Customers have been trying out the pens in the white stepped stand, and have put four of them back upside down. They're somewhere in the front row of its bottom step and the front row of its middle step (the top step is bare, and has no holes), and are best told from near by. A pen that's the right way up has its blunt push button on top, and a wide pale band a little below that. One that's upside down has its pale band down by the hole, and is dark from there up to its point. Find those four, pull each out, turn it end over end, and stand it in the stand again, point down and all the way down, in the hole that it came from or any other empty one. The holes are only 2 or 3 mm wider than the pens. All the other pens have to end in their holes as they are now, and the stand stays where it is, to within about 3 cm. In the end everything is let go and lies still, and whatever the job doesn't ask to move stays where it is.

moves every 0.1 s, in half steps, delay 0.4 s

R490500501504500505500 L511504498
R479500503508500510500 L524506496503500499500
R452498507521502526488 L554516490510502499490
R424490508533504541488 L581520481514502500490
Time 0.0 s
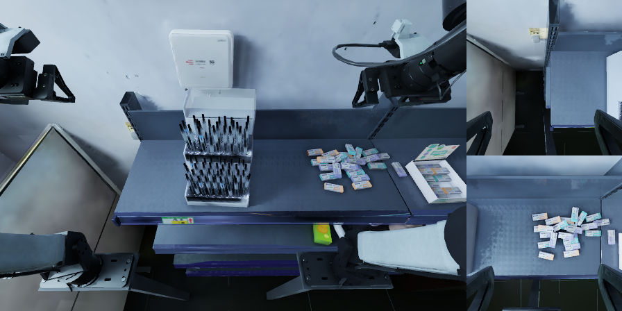C552 R575570339499590543600499503099 L399568337500587550600498503098

R392486504542506556483 L611526469519500500485
R374484504546506568488 L621530468520494499490
R366490501544506576482 L623538468520488499485
R366494497540506581487 L616542472521482497490
R371498497535506582483 L611542476523480498485
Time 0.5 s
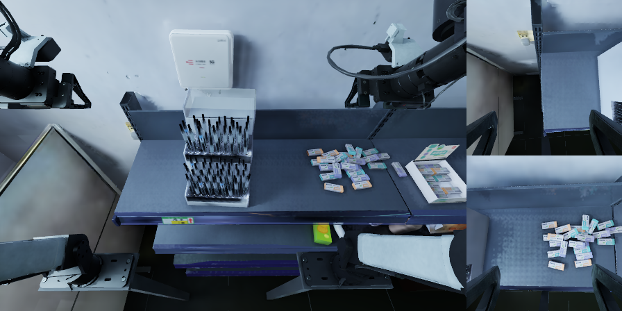C552 R567572342488581557599511504081 L414572336504583556600498495083

R379502496531508582488 L607538479524478499490
R397506498525510576485 L606534483527478499485
R418512502519514567490 L609536487529478500490
R452512505510516551493 L609538487530480498485
R477510506503516535500 L613534487531482496489
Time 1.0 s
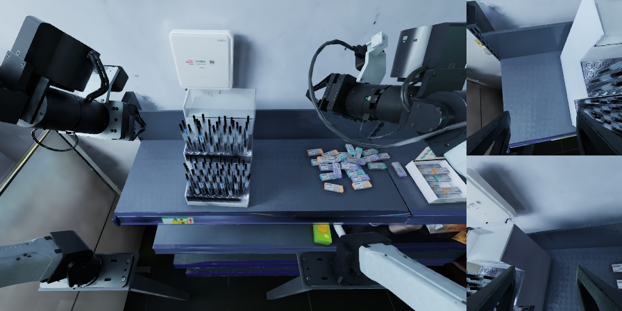C552 R539569345456538581584550521053 L446581328511575565599498486059

R497502508500516522500 L614534486533484497485
R504498505499512513500 L619532486533488497490
R507496504497508508500 L624522485534490496485
R505492503501504506500 L630508487534492491490
R502492501 L617498507531494489490
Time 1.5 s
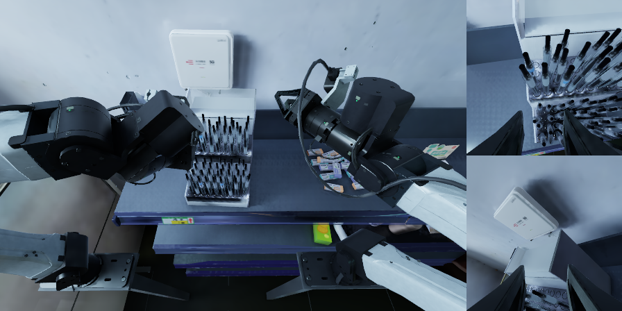C552 R525572345451514586566570527041 L475592323509565576599501488034

R502492501 L599494528527494491494
R502496501 L557484541520494494500
L529480543516496498500
L508476532511498502500
L504478524508498503500
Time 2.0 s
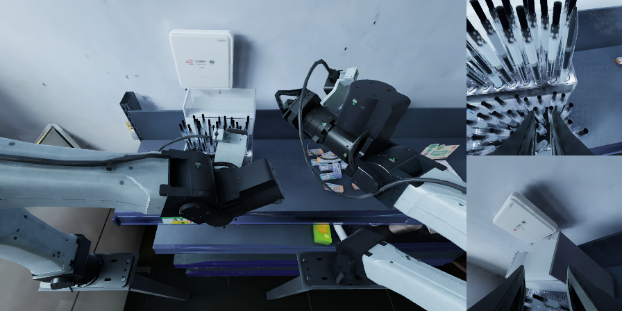C552 R526572345453513587565572524041 L500601321509552585599501489014

L506482513506498502500
L507482512507498500500
L505482510506498499500
L505484510504498500500
L503488509
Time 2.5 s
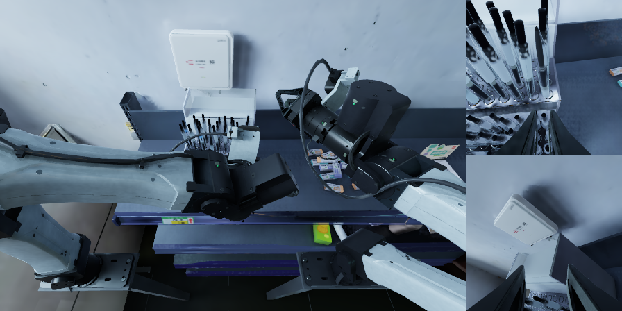C552 R526571345453513587564573524041 L504601324510549587599501489014

L500492507
hold
hold
hold
hold
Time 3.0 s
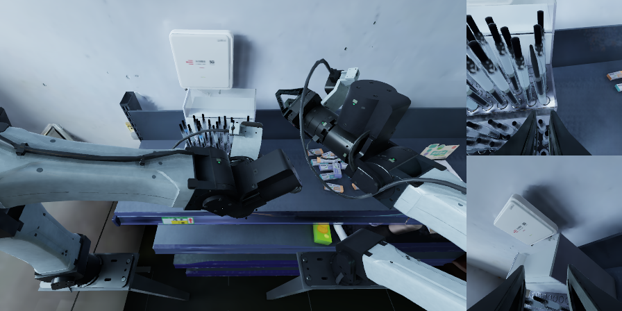C552 R526571345453513587564573524041 L505599326509547588599500489014

hold
L501502506
L504504512498498499500
L505504518
L506502520
L508502522
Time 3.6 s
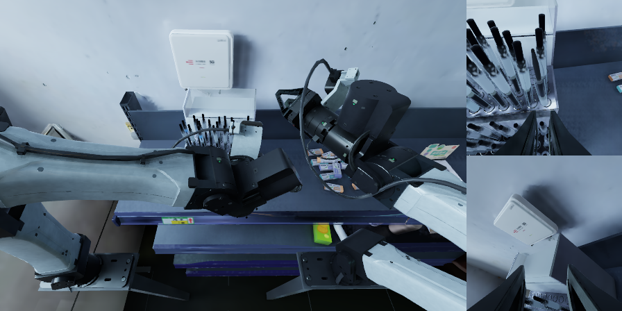C552 R526571345453513587564573524041 L505599326509547588599501490014

L510500521
L510504521
L511504519497506498500
L508504513497504498500
L505504508497504501500
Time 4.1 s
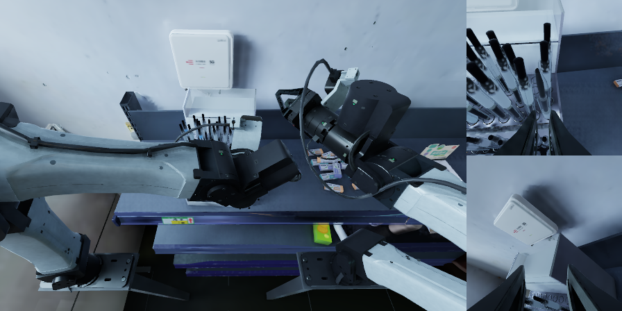C552 R526571345453513587564573524041 L504599331506546588600501492014

L507504500
L509504497
L509504497
L509504497
L509504497
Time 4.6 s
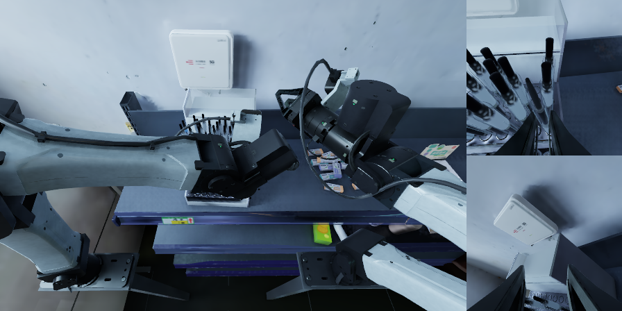C552 R526571345453513587564573524041 L504598334506546589600502492014

L507504497
L504502498
hold
hold
hold
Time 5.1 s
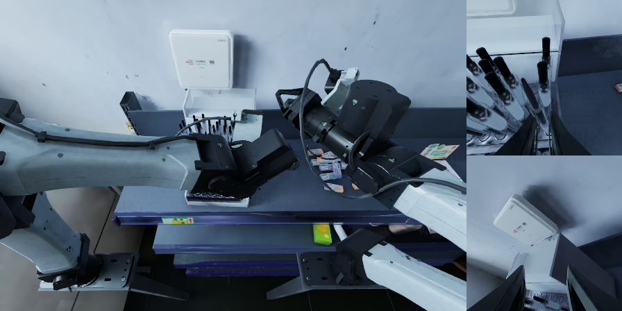C552 R526571345453513587564573524041 L505599334507547588600501491014

hold
L498500499502498501492
L498500499502498501492
L499500502
hold
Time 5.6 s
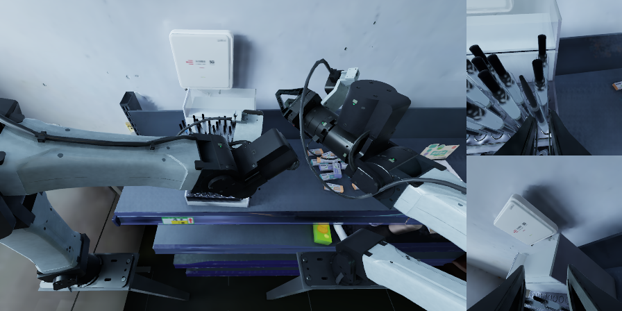C552 R526571345453513587564573524041 L506599334508547588600501490014

L503496499498500499500
L506494499494500498500
L504484500494500498500
L503478499495500497500
L503476499
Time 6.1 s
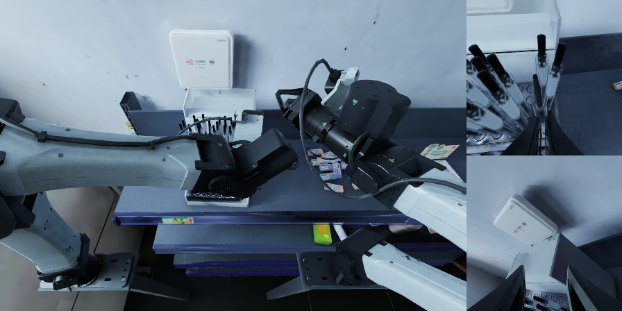C552 R526571345453513587564573524041 L506599334508547588600501490007

L503474499
L502478501499500497500
L499482502
L497490501
L497490501
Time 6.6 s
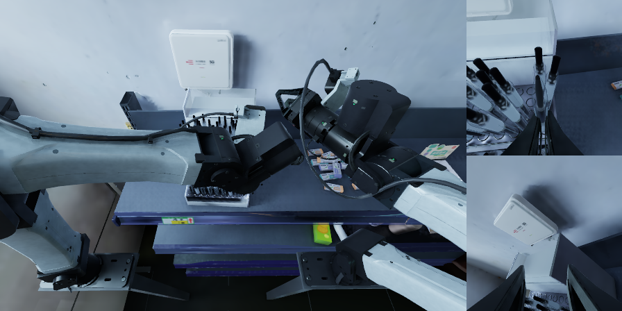C552 R526571345453513587564573524041 L506596334508549587599502490007

L497490501
L497490501
L497490501
L499490502
L499490502
L500492500
L498494499
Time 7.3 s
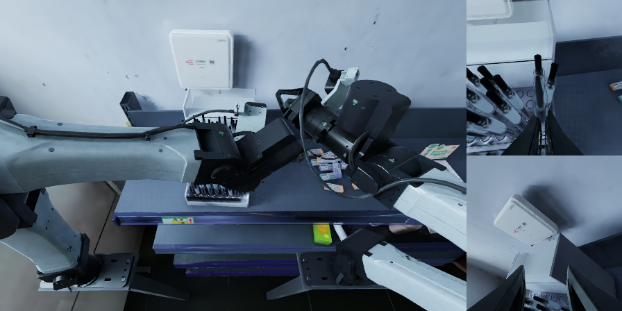C552 R526571345453513587564573524041 L506595334508549587599502490007

L498494499
L498494499
L498494499
L498494499
L498496499
L500498500
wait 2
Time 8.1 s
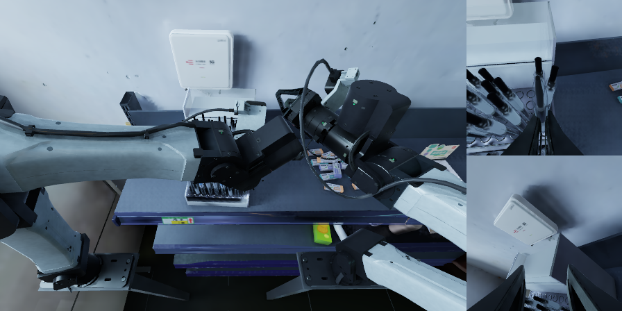C552 R526571345453513587564573524041 L506594334508549587599501490007

hold
L500490500
L500480500
L502468501
L502462501
L502460501
L502458501
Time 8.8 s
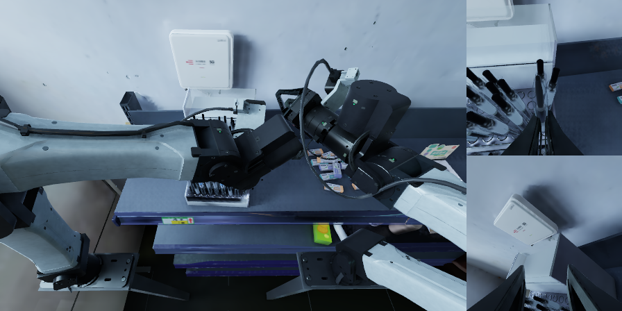C552 R526571345453513587564573524041 L506593334508550586599501490007

L500464488503500499500
L501468477506500499500
L493464460496496488500
L490454446487494475500
L482450462467488445500
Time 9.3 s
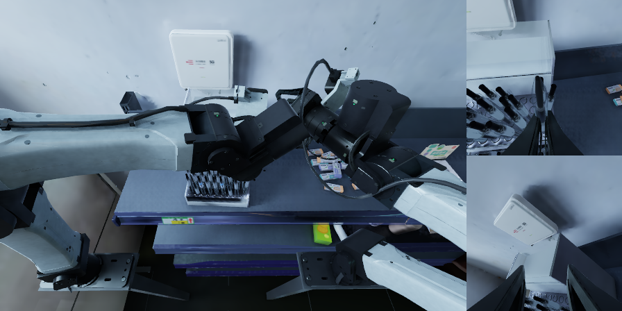C552 R526571345453513587564573524041 L506586334508550586599502490007

L474456481447484423500
L467470495431482412500
L466482502421484413500
R493498493502502501500 L472494492415488414500
R483496486502504504500 L479506481412494415500
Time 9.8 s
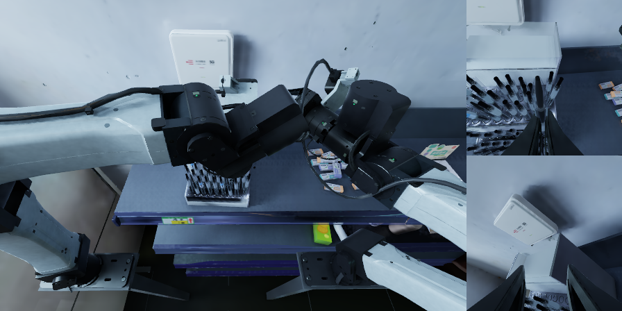C552 R526571345453513587564573524041 L501579328511557581599489494007

R462494471507510507500 L482512476411496416500
R451496461508516510500 L485514476410500415500
R438498448511526512500 L487508475408502414500
R433500445514536516500 L487502472407502411500
R433506445512544515505 L492498468413506417500
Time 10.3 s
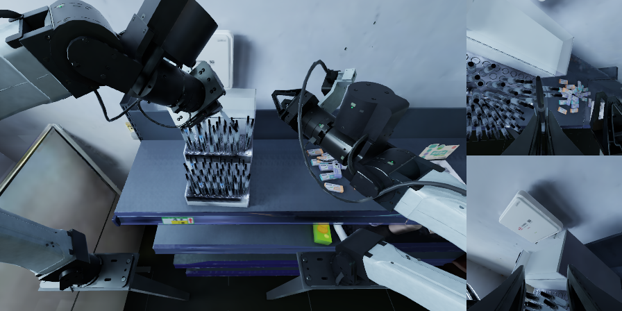C552 R520570342450509586562573529041 L487569334544572553571436529007

R436524449507550507505 L494496465417508422500
R438522460508552503505 L501498465434510440500
R437518469508550498500 L506500466446510455500
R452504519505542489500 L511504469464512472500
R465494558502530482500 L511510476475510484500
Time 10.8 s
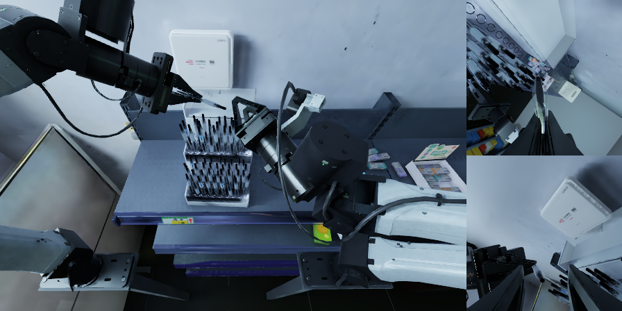C552 R497564325454486587547580538045 L479566337577557528528430565007

R483482563501518491500 L509514482484508492500
R490480556501510498500 L508518488489506495500
R488488533 L505518492491506496500
R488490518 L505520492489506498500
R488490511 L503516495491504499500
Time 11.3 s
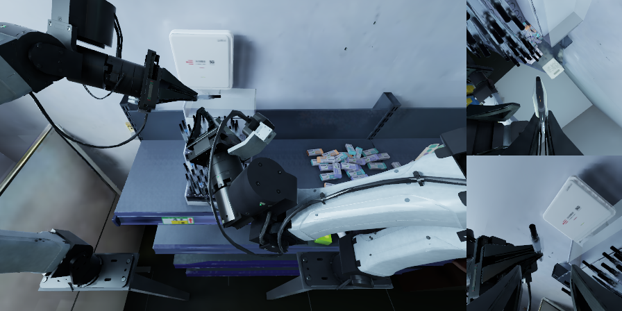C552 R486565326473482595553579531047 L478564334587546517517439577007

R488492511 L503514499494502501500
R490492512 L502512501
R490492512 L502510504
R492494509 L502510504
R495496504 L501508503
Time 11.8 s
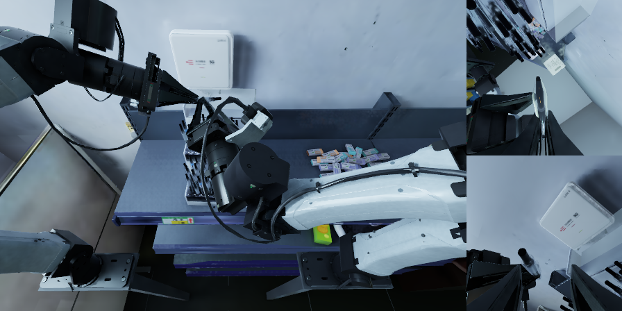C552 R486565329474482595554578530047 L479565332589544514517441579007

L500506500
hold
hold
hold
hold
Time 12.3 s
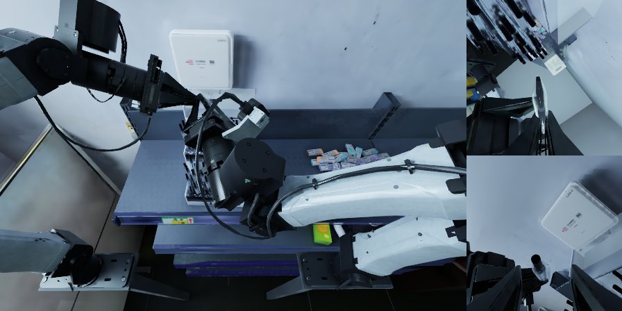C552 R485564330474481595554578530047 L479566332588545513518442579007

R497494508
R494486513
R495486508
R496492502
hold
hold
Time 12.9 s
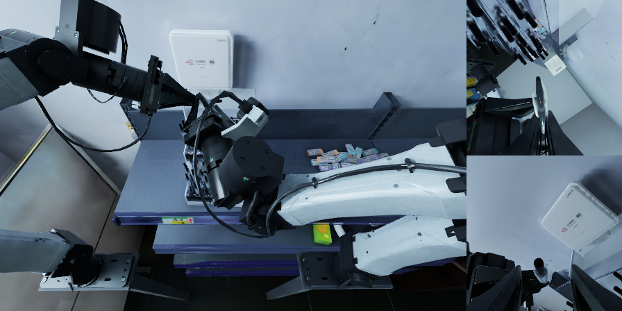C552 R484563331474482595555578530047 L479566332588545513518442580007

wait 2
R500500500500500500479
R500500500500500500479
R502500501500500500464
R500500500500500500473
R499496497502498501492
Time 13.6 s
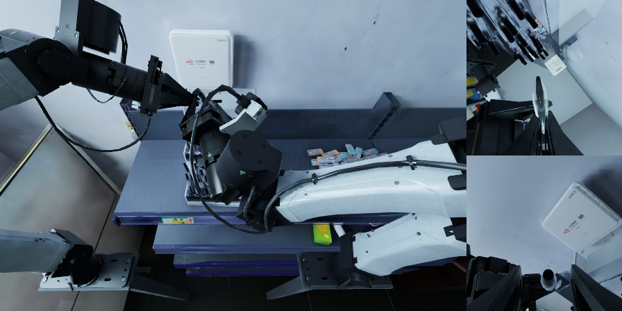C552 R484562332474482595554578530042 L479566332588545513518442580007

R499496497502498501492
R499496497500498500492
R499496497
R499496497
R499496497 L500500500500500500516
R499496497 L500500500500500500516
L500500500500500500510
R506496499
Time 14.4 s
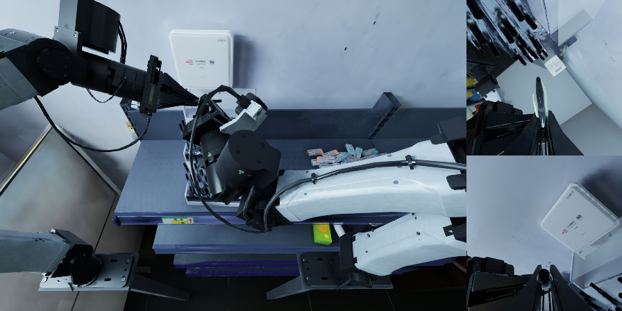C552 R484563332475482595555578529009 L479566333588545514518442580007

R506496499
R506496499
R504498500 L487492499500500500507
R504498500 L473486497501500498507
R512502493500502496492 L460484488513502506515
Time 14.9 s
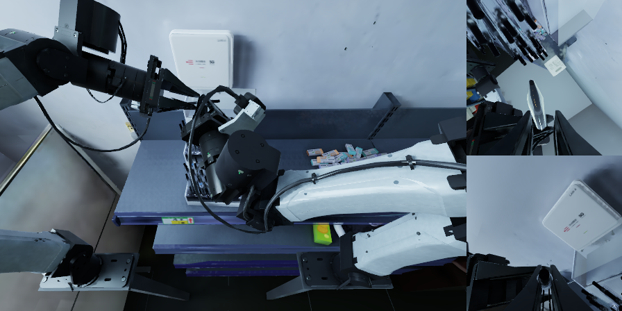C552 R483562332473482595555577531009 L479566333588545514518442580023

R516504486501500491492 L451478476527506513512
R532518468500496474492 L477500461553510529500
R549532453499494457492 L503526459572510544495
R571544449501490439492 L518560457580508557490
R575552446505484427492 L519584467580502564493
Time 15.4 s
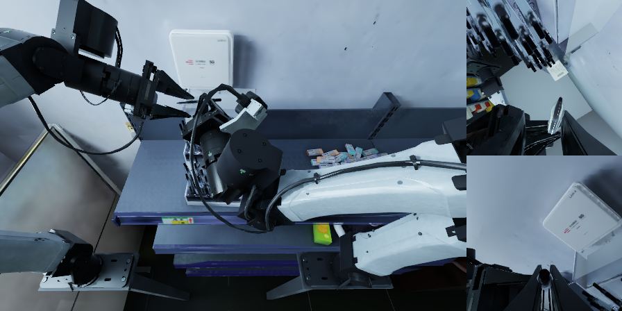C552 R484561331472481594554578532009 L474569330585551512520446582041

R579558466504480419492 L511590479582494568493
R574556481506476418492 L507586485584490569495
R567558496507472419492 L501580491585488567493
R566562509507472419492 L500572496588488566495
R532574521504474436492 L499568497589486565493
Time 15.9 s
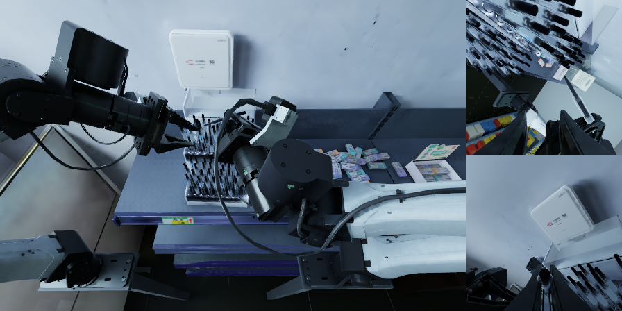C552 R500567322462497592579551534009 L480581316569566528549428548030

R499582528502476453492 L502570497590486568495
R475586524500480467492 L499560497584486562494
R470584521497484475492 L501546498580488554500
R476564511498488482492 L500518504565490535500
R487550506495492485492 L498502506551492524500
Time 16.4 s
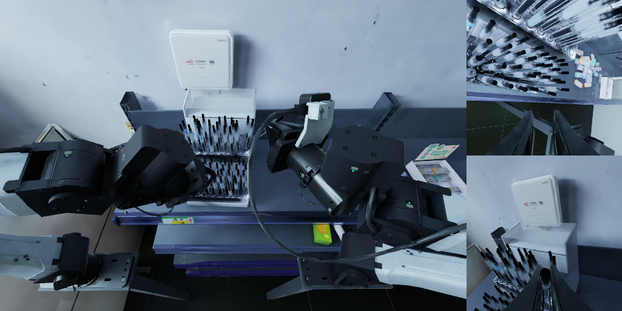C552 R515573325455512589589516543009 L486602306542568560580441511019

R493540503496496488492 L495486511534494510500
R495536504498498489492 L499482509521496504500
R498536503498500489492 L500484507513496501500
R498536503497500491492 L502488504511498502500
R500532504497500491492 L503490502509500501500
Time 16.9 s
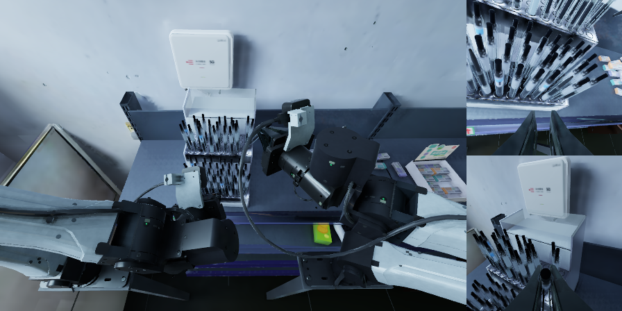C552 R512579327450515585587510549009 L487612303524554580593463497015

R501518503 L503488502507500500500
R499508502 L504490500507500500500
R500502500 L504492500
L504496500
L503496499
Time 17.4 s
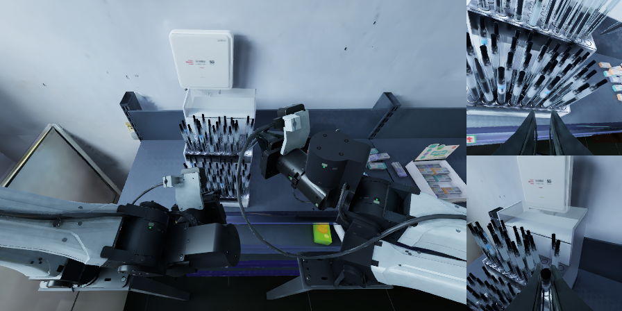C552 R512583327450518585587507549009 L486611304522550584593464496015

hold
hold
hold
hold
R502502501
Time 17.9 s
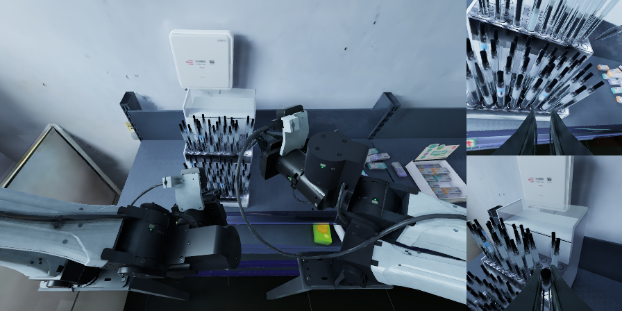C552 R511583327450518585587506550009 L486610305522548585593465495015

R502506501
R500516504
R496522507502500504492
R495526508
R494530506
R495522504
R496520502
R499516502
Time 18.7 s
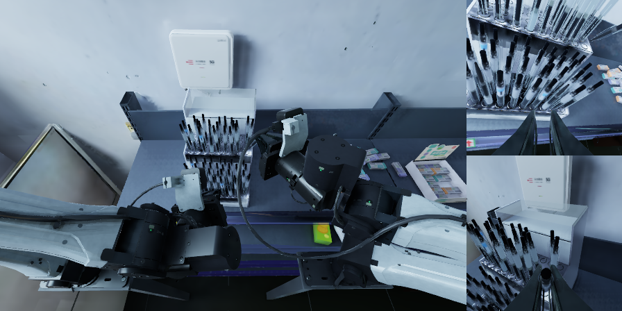C552 R511585328450516585587507549009 L486610304522548585593465495015

R499516502
R500516500497500493492
R500516500497500493492
R500516500497500493492
R500516500496500495492
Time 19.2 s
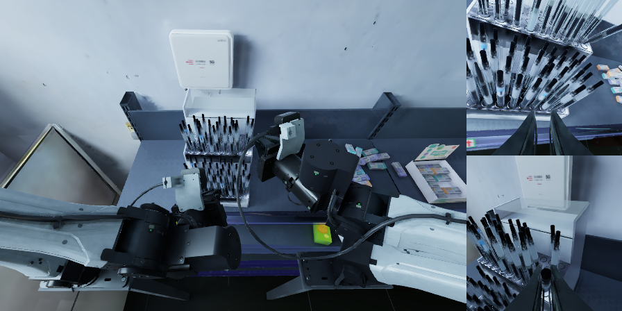C552 R511587329450515585587508549009 L486610304522548585593465495015

R500516500
R500516500
R499508502
R499500502
R502490497501502498492
R505482492502502501492
R507484490
R510484492
R508490498503506502492
R504500500501506498492
R503504502
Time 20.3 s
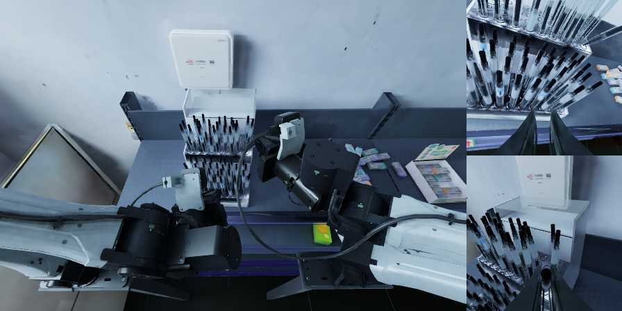C552 R511588328450516585586507550009 L487610304522547585593465495015

R503502502
R505502503
R507500504502504501492
R508498503
R504498500
R504498500
R504498500
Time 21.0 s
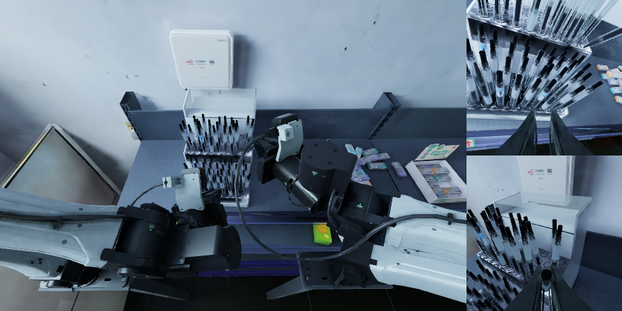C552 R511589328450518585586506550009 L487610304522548585593465495015

R504498500
R504498500
R504498500
R504498500
R499498497499510497492
R493502496499516494492
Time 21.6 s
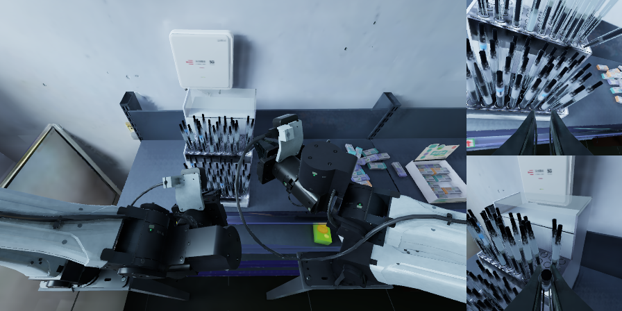C552 R511589328450517585586507550009 L487610304522548585593465495015

R489500498500530488492
R484500499500536486492
R482500505495540482492
R485500509489540484492
R492498519483540489492
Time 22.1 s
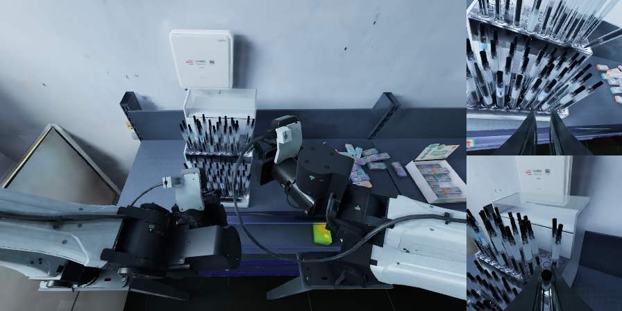C552 R510589328454518587589505546009 L487610304522548585593465495015

R499498528480540494492
R499504528470530502492
R498508529464522508492
R499518531462514511492
R499520531464510512492
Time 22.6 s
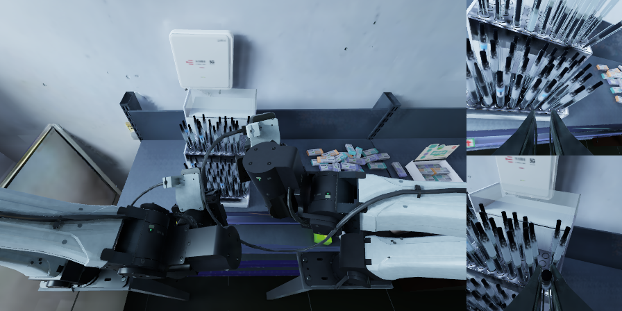C552 R506588328478529593596493525009 L487610304522548585593465495015

R498522525469506511492
R497522519474504507492
R496508514485502505492
R493496510493500503492
R495490508
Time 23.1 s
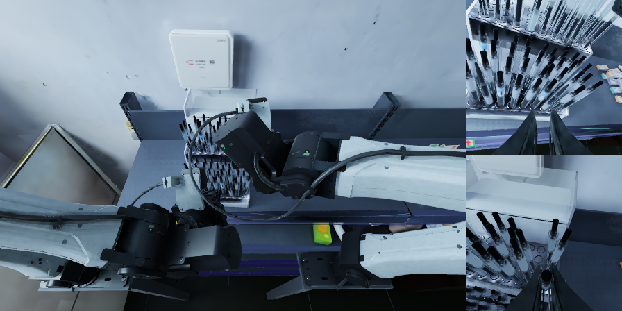C552 R506591333488550586599496516009 L487610304522548585593465495015

R495490508
R495490508
R495490508
R496492507
R497492505
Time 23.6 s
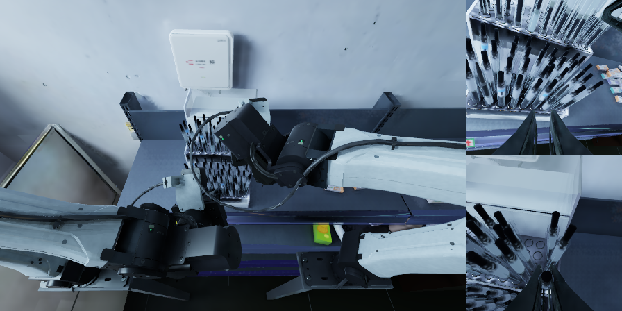C552 R506594334489556582599498515009 L487610304522548585593465495015

R496492502
R496492502
R499492502
R499492502
R499492502
